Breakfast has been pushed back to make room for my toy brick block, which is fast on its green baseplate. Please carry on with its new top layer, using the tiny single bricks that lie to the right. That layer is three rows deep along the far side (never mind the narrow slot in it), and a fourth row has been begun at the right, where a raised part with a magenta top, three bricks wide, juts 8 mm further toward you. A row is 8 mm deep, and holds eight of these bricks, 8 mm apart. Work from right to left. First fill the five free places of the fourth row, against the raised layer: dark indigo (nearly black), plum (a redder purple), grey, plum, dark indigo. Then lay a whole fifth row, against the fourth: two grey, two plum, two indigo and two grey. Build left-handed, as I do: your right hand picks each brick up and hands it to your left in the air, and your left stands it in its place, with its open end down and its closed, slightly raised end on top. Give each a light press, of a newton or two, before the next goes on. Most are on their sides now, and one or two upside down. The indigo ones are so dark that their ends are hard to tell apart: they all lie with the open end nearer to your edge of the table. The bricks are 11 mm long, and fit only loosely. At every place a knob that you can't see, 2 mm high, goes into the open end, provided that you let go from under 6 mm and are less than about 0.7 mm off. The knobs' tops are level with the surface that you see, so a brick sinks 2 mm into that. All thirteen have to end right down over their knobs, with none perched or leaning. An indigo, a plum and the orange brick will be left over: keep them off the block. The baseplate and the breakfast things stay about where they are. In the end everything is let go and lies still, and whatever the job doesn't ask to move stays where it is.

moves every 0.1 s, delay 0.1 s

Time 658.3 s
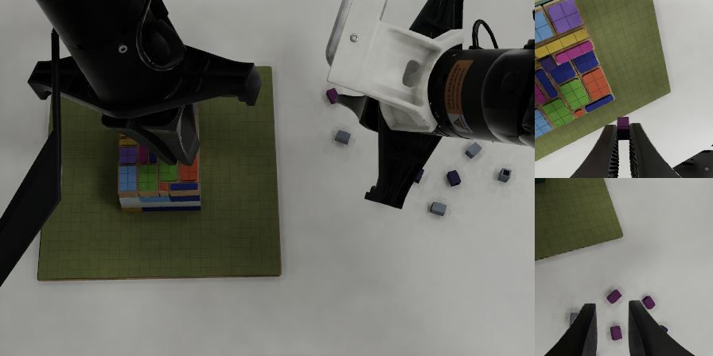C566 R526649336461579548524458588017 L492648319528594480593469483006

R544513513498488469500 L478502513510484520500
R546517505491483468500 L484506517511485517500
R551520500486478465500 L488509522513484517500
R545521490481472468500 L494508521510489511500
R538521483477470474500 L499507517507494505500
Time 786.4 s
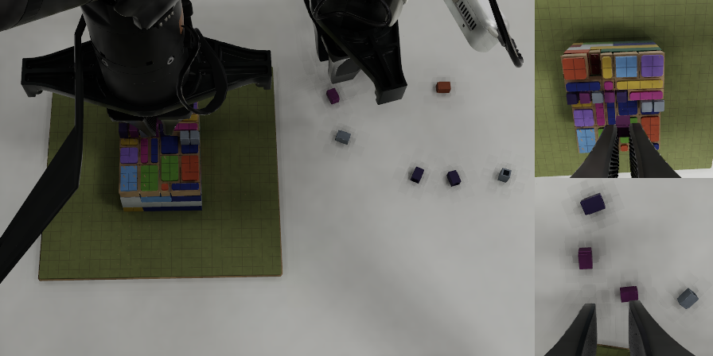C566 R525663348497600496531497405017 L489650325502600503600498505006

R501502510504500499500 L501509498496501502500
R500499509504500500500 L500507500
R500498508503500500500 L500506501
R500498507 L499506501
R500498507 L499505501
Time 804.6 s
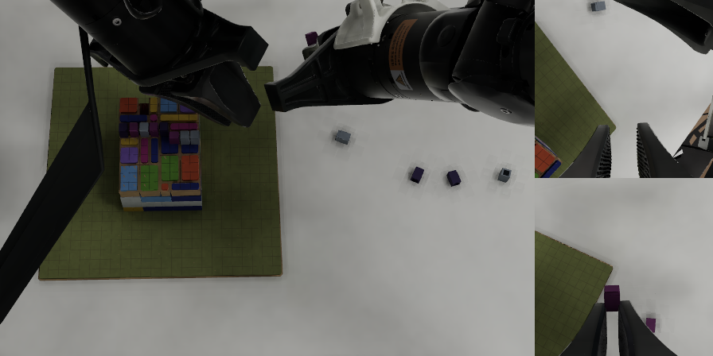C566 R517650341459578547584512554006 L504643324561576479567436463014

R480493462517466500500 L502499496
R482494465515470501500 L501499497
R483495466514473501500 L500499498
R485497473512478501500
R487498479511483501500
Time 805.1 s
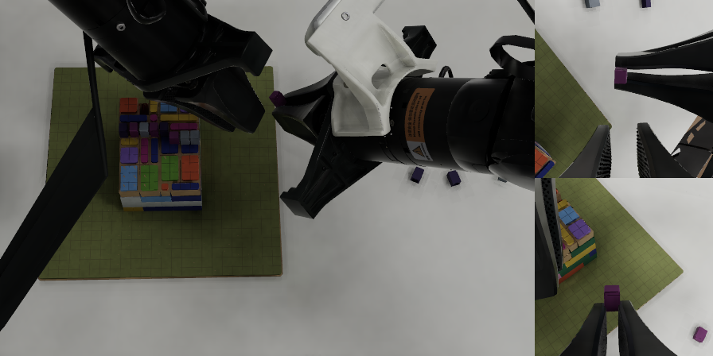C566 R511649328441570540555498584006 L504643323561576478567436463014

R491498488508489501500
R495499493504494501500
R498500496502498501500
R499501496
R499501496
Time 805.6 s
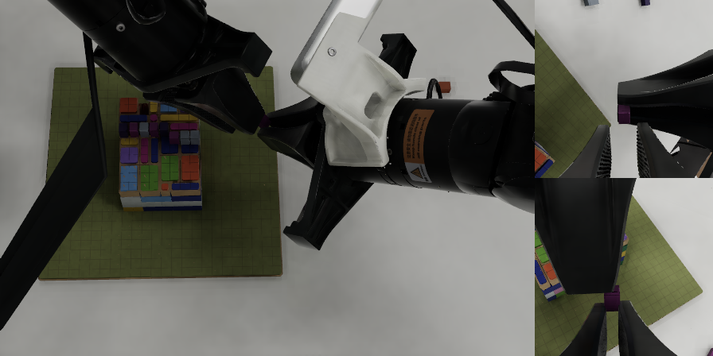C566 R509648324436566539545491589006 L504643323561576478567435463014

R499500497
R499500497
hold
hold
hold
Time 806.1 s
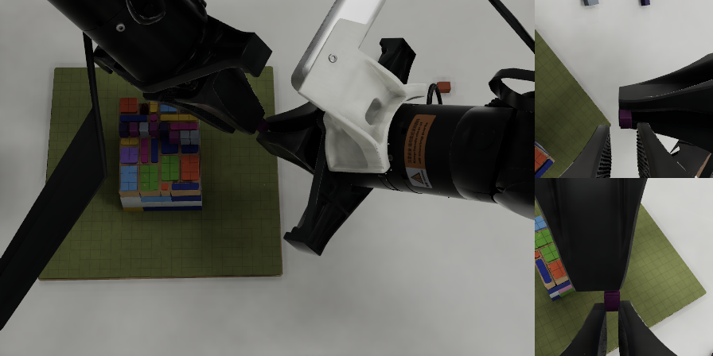C566 R509648323435566538544491589006 L504643323561576478567435463014

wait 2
L501501500
L502502499
L503504499
L504505499
L504506500
L503506501
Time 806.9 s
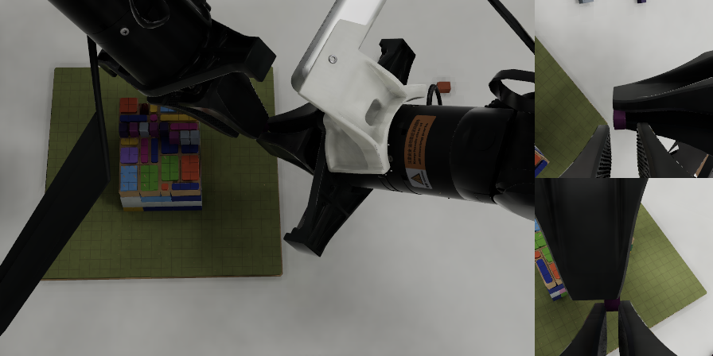C566 R508648323435566538544491589006 L505643322561576477566435462014

L502507502
L502507502
L501507503
L501506503
L500506503
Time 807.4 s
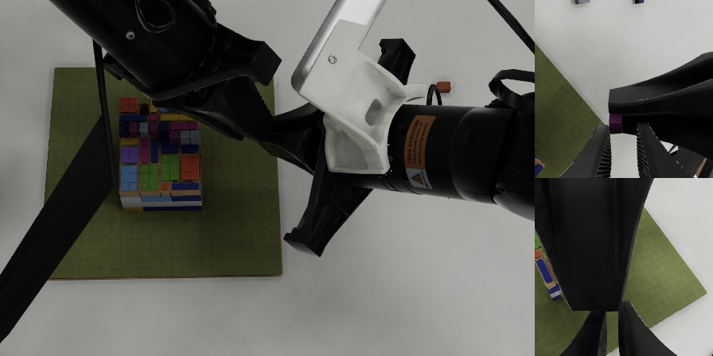C566 R508648323435566538544491589006 L506643322562575477566435462014

L500506503
L500506503
L500504502
L500503501
hold
hold
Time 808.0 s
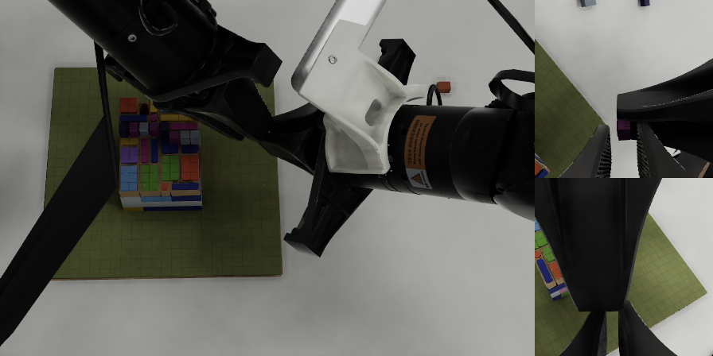C566 R508648323435566538544491589006 L506645322561576478566435462014

hold
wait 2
L500499500500500500492
L500499500500500500492
hold
hold
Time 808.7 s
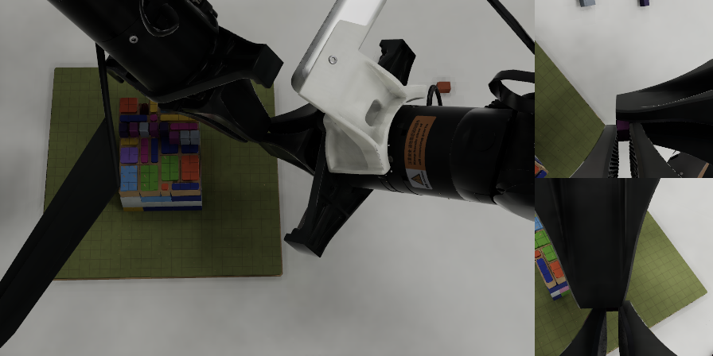C566 R509648323435566538544491589006 L506645322562576478566435463006

hold
hold
L500500501500500500506
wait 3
R500500501500500500514
R500500501500500500510
R500500501500500500505
hold
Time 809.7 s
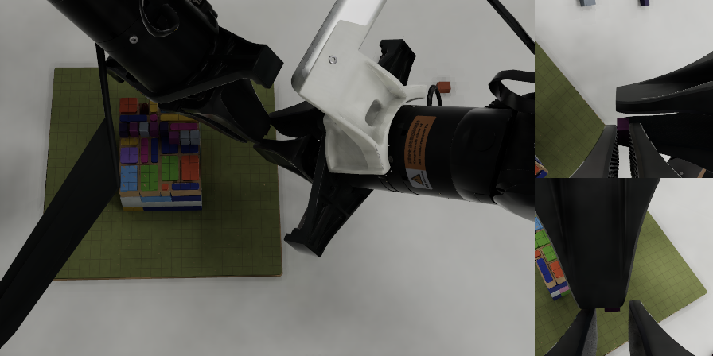C566 R509648323435566538544491589017 L506645322561576478566435463006

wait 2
R509497503496505500500 L489495498498499506500
R518495505493510499500 L479492495495497512500
R527497512489518497500 L470497491494492522500
R533502519487525495500 L466501487494489529500
R536507523485530494500 L465507490497484533500
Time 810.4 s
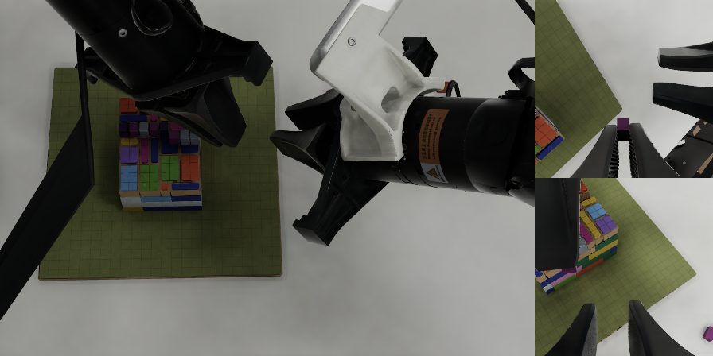C566 R513647325440569540554497584017 L500645321551583476577444470006

R537508524484534494500 L466510492501481535500
R538510521482537495500 L470509500506479533500
R538511518480539496500 L473508507511477531500
R536513510478540497500 L483510514513480525500
R535516503477541497500 L491511519514482519500
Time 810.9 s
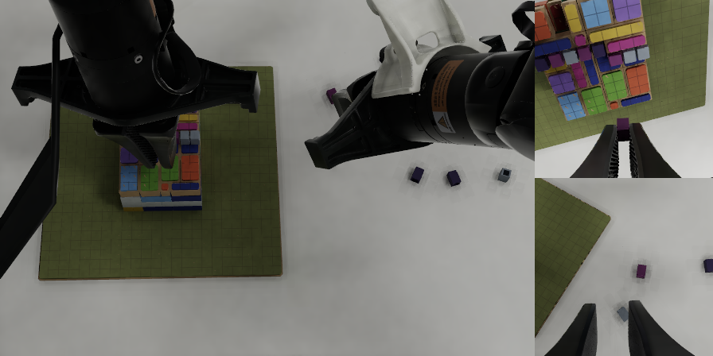C566 R526650334466583545585507552017 L488649319512598486599487493006

R531518494476540497500 L498509516511489510500
R528518489475539497500 L502509512507495505500
R522517483475536497500 L503506507503499501500
R517516478474535498500 L504504505
R512515475475532498500 L504503504
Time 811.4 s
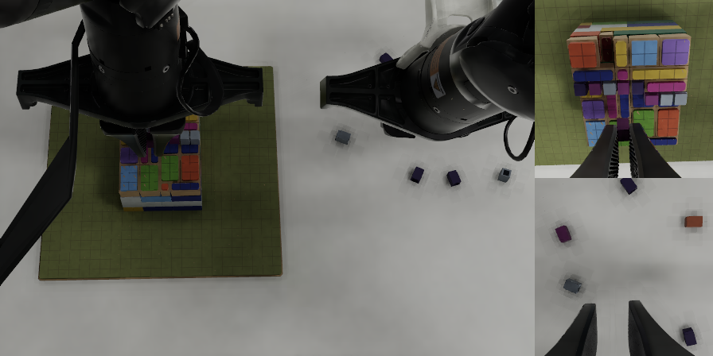C566 R536655332489595528599511499017 L487653323500600496600500505006

R509514474476529498500 L503502504
R506517475479524498500 L503501503
R505519478481521499500 L502500502
R505516485487514499500 L502500502
R505512491492508499500 L502500502
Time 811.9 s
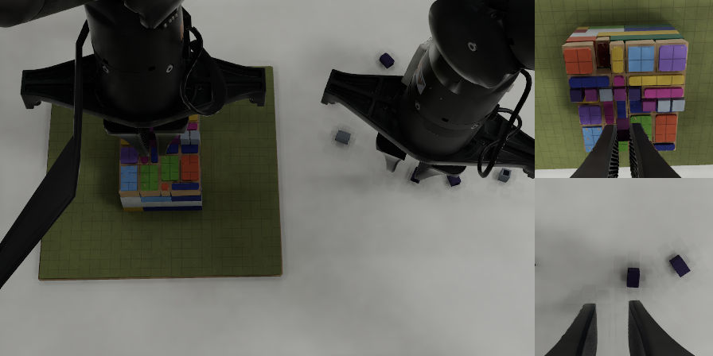C566 R538662324497600505593505464017 L487654324500600496600500505006

R504507495496504499500 L502500502
R504506498497502499500 L502500502
R504505498498502499500
R504504498
R503503498
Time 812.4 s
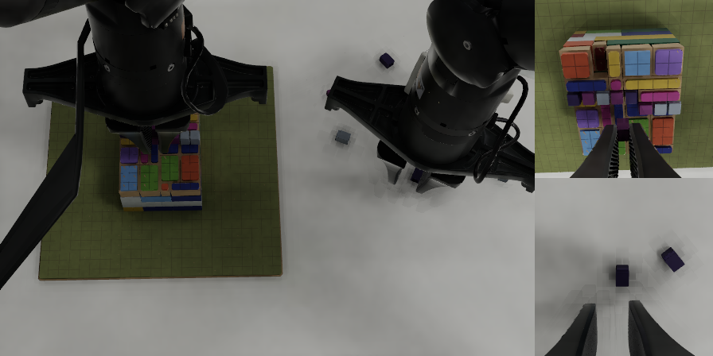C566 R538664323497600501591503460017 L487654324500600497600500505006

R503503497
R503503497
R503502498
R502502498
R501501498
hold
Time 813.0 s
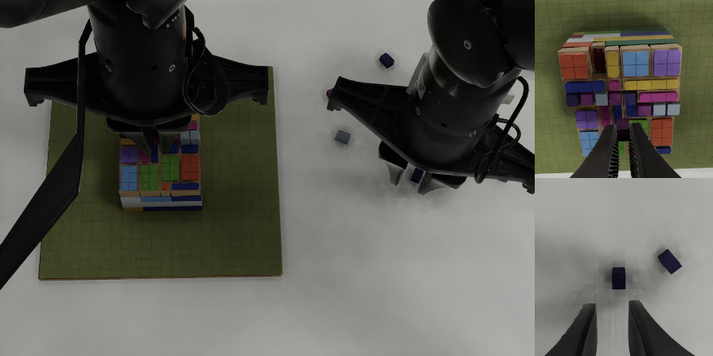C566 R539664323498600500591502459017 L488654324500600497600500504006

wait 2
R501502500 L498500500
R502504501 L497500500
R502507501 L497500500
R502509502 L497500499
R501509501 L497500499
R501509501 L497500499
R500507501 L497500499
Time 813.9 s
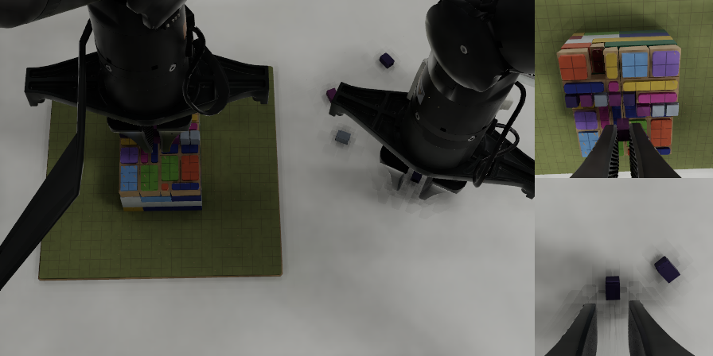C566 R540667323499600499591501458017 L488654324501600497600500504006

R500506501 L497500499
R500505501 L498499500
R500504501
R500502501 L500498501
hold
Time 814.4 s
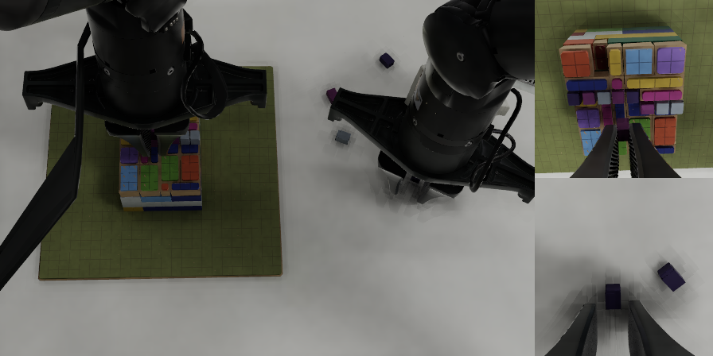C566 R540669323499600499591501458017 L487654324500600497600500504006

hold
hold
hold
hold
hold
R500500500500499500489
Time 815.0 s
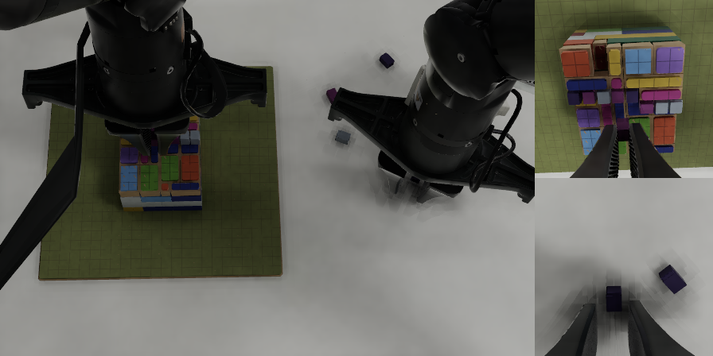C566 R540669323498600499591501458017 L487654324500600497600500504006

R500500500500499500489 L500500501
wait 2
R500498500
R500496500
R500491500500500500506
R500485500
R500480500
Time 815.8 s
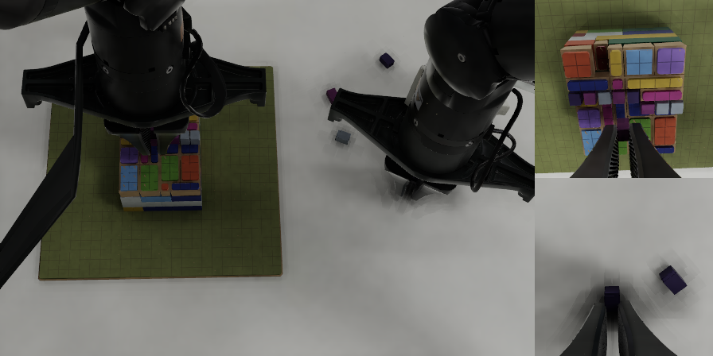C566 R540669323498600500591501459006 L487654324500600497600500504006

R500477500
R499479501
R498482502
R497487503
R497490503
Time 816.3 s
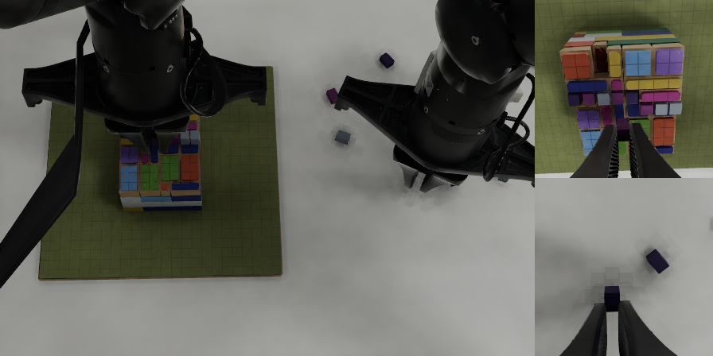C566 R540663323499600499591501459006 L487654324500600497600500504006

R497492503
R497493502
R497493503
R497493502
R498494502
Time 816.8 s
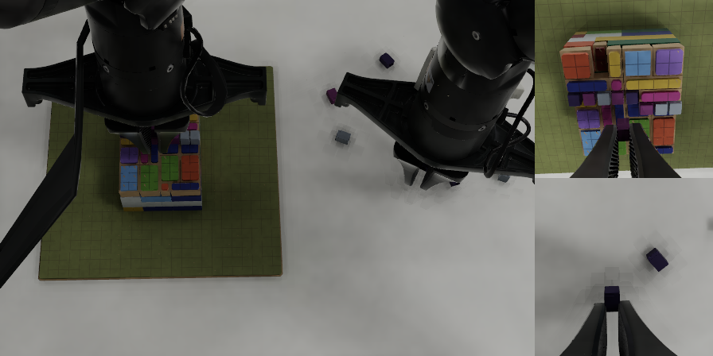C566 R540662323499600499591501458006 L487654324500600497600500504006

R499497501
hold
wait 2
L501502501
L502503503
L503505503
